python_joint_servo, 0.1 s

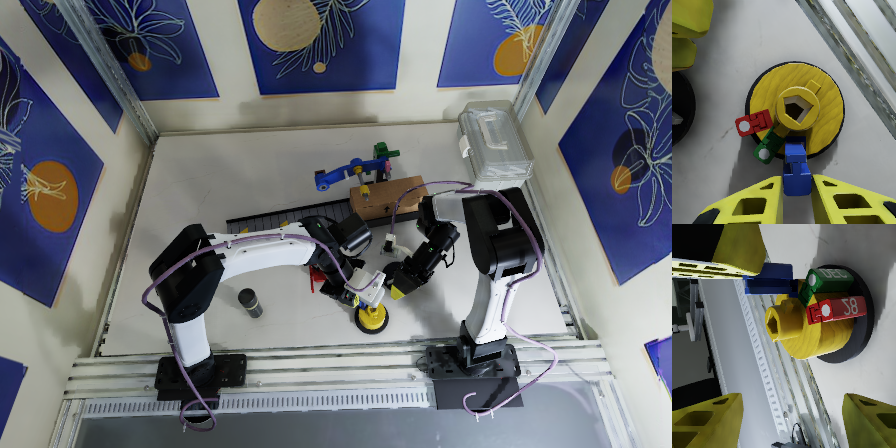R joints 12 106 54 -77 -47 -54, 144 -150 80, -58 62 -53, 43 -32 -84, 50. L joints -59 106 73 -44 22 61, 141 -55 78, -22 -37 -90, -85 53 -1, 12. Camera -196 -23 941, 53 1 -85, -3 -100 -3
right.servo_j([0.214, 1.843, 0.949, -1.346, -0.817, -0.945])
right.gripper.move(0.050)
left.servo_j([-1.029, 1.844, 1.268, -0.768, 0.388, 1.069])
left.gripper.move(0.012)

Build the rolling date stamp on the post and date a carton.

left.servo_j([-1.029, 1.834, 1.277, -0.807, 0.379, 1.069])
left.gripper.move(0.000)
